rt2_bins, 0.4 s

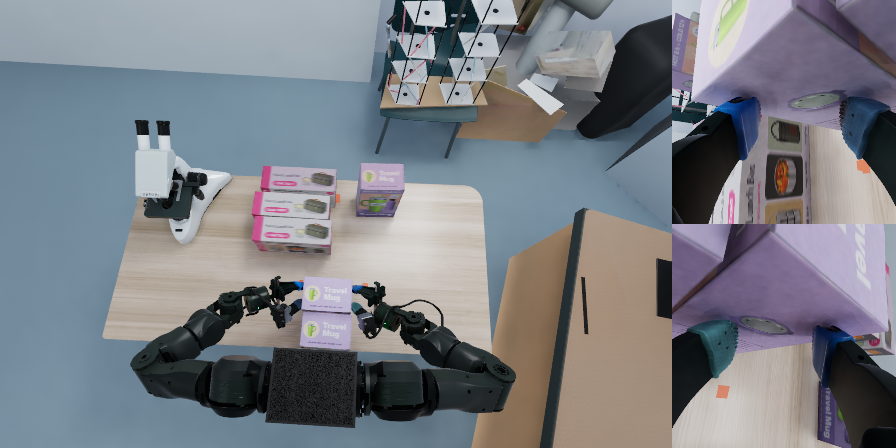R 206 -86 189, 49 74 -46, 68 0 73, 50. L 213 60 188, 43 -81 -41, -67 3 -75, 50. Camera 53 -35 1230, 33 0 -94, 2 -100 0

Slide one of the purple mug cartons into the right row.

0 139 121 128 125 129 126 118 138 123 128 129 128 131 115
